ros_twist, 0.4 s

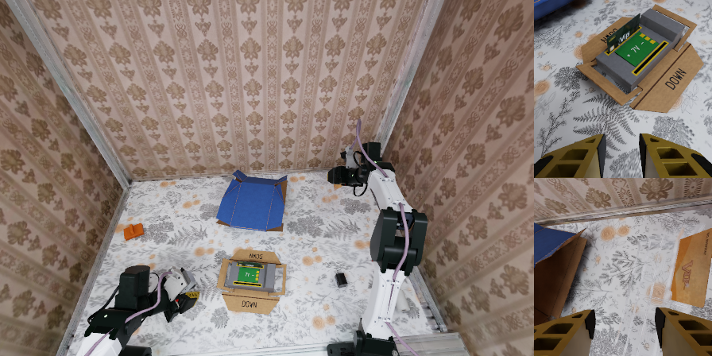R 545 -338 176, 59 36 -72, 12 -93 -36, 45. L 183 177 118, 42 -67 -61, -85 -53 0, 26. Camera -89 -35 896, 67 -4 -74, -7 -100 -1

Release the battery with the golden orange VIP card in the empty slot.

right_twist: {linear: {x: 0.066, y: -0.086, z: -0.032}, angular: {x: 0.11, y: 0.03, z: -0.32}}
right_gripper: {position: 0.045}
left_twist: {linear: {x: 0.000, y: 0.000, z: 0.000}, angular: {x: 0.00, y: 0.00, z: 0.00}}
left_gripper: {position: 0.026}
